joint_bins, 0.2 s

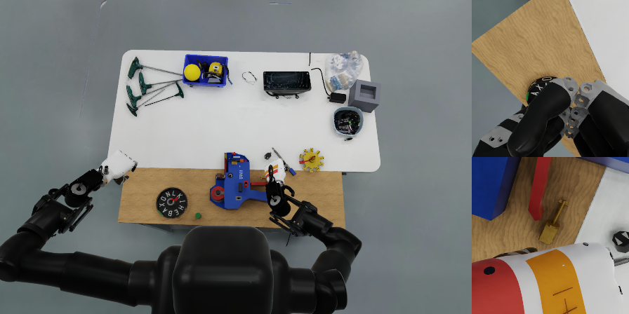R joints 27 -17 27 87 -138 29 -41, 390 -183 43, 0 -6 -100, 95 30 -2, 32, tips -41 125 185, -43 178 202, -46 125 145, -65 132 133, -87 137 128. L joints -58 79 5 -97 107 4 -10, 340 371 188, -10 -18 -98, 86 -50 0, 20, tips 36 109 196, 39 165 208, 41 119 149, 61 124 139, 84 127 136. Camera 79 -25 1306, 29 1 -96, 4 -100 0

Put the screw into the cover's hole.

128 136 126 116 125 122 128 101 128 128 128 128 128 128 128 128 128 128 128 128 128 128 128 128 128 128 128 128 128 128 65 128 128 128 128 128 128 128 128 128 128 128 128 128 128 128
